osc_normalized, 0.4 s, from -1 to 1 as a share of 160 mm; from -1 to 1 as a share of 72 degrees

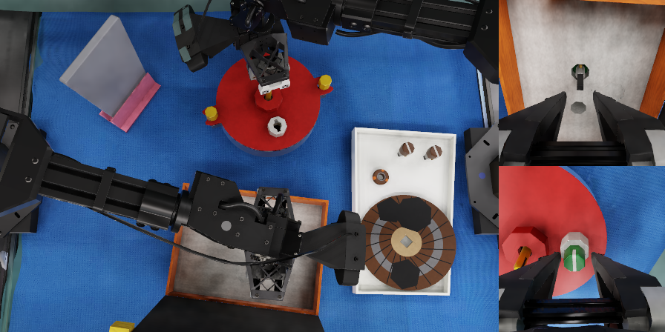R 179 -11 115, 0 1 -100, 96 28 1, 31. L -114 -23 95, 0 0 -100, -100 7 0, 27. Camera -141 -7 792, 21 2 -98, 1 -100 -2

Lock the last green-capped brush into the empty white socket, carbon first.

[-0.008, -0.004, 0.211, -0.006, 0.004, -0.001, 0.08, 0.000, 0.000, 0.000, 0.000, 0.000, 0.000, 0.18]
